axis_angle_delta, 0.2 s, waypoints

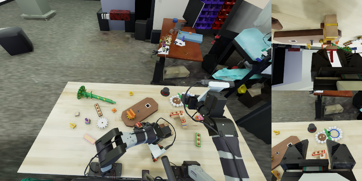R 361 -247 325, 89 -1 -45, -1 -100 0, 57. L 248 45 95, 60 38 -71, -51 86 3, 31. Camera -58 76 865, 63 1 -78, 4 -100 2

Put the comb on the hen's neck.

right position: -0.1 0.2 1.6; rotation: -0.09 -0.90 0.42 2.4; gripper: 5.8
left position: 0.2 -0.4 -0.1; rotation: -0.68 -0.64 -0.34 1.2; gripper: 0.0
